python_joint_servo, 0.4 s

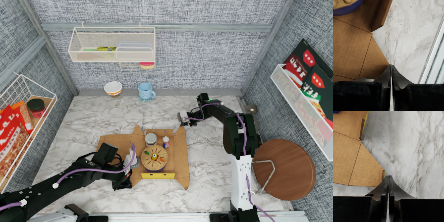R joints 9 133 102 -46 -50 -101, 473 -125 40, 2 78 -62, 90 25 36, 0. L joints -28 69 28 -25 38 26, 145 128 46, 0 -70 -72, -88 -34 33, 0. Camera -76 -17 806, 65 -2 -76, -2 -100 1
right.servo_j([0.150, 2.327, 1.779, -0.810, -0.876, -1.759])
right.gripper.move(0.000)
left.servo_j([-0.487, 1.211, 0.482, -0.428, 0.665, 0.448])
left.gripper.move(0.000)

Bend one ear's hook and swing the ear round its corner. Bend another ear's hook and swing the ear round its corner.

right.servo_j([0.159, 2.292, 1.806, -0.881, -0.877, -1.749])
left.servo_j([-0.458, 1.146, 0.505, -0.535, 0.667, 0.569])
